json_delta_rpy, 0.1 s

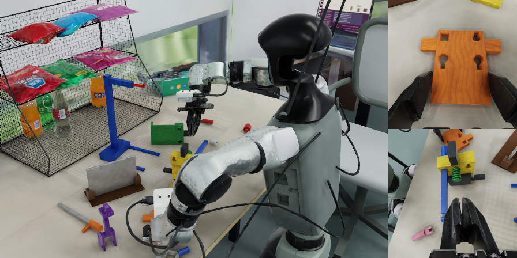R 304 -39 126, -27 63 -72, 96 20 -18, 4. L 212 215 11, 46 -56 -69, -77 -63 1, 70. Camera -261 819 710, 48 -73 -49, -84 -55 0

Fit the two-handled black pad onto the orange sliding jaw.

{"right": {"grip": 0.51}, "left": {"grip": 0.36}}
